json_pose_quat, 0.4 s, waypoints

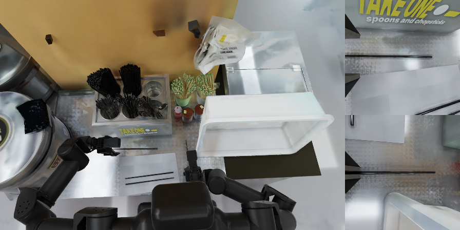R 263 -73 60, 42 4 -91, 10 -100 0, 5. L 383 308 95, 11 -43 -90, -99 3 -13, 52. Camera 62 10 1297, 38 0 -93, -4 -100 -2
{"right": {"position": [0.263, -0.073, 0.060], "rotation": [0.011, -0.976, -0.047, -0.214], "gripper": 0.005}, "left": {"position": [0.383, 0.308, 0.095], "rotation": [0.108, 0.669, -0.708, 0.198], "gripper": 0.052}}

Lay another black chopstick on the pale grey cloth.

{"right": {"position": [0.283, 0.005, 0.069], "rotation": [0.080, -0.936, -0.218, -0.266], "gripper": 0.000}, "left": {"rotation": [0.108, 0.670, -0.707, 0.198], "gripper": 0.053}}
